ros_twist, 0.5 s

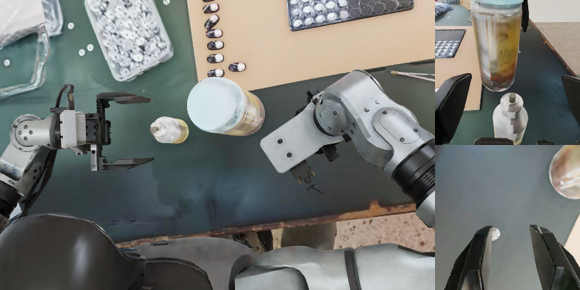R 162 -167 82, -14 40 -91, 91 40 4, 31. L 205 62 125, -12 -98 -18, -99 12 1, 82. Camera 131 -218 767, 5 26 -96, -14 -95 -27

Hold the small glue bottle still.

right_twist: {linear: {x: -0.013, y: -0.016, z: -0.016}, angular: {x: -0.19, y: -0.05, z: 0.11}}
right_gripper: {position: 0.030}
left_twist: {linear: {x: -0.015, y: 0.043, z: -0.027}, angular: {x: -0.10, y: 0.02, z: 0.23}}
left_gripper: {position: 0.082}
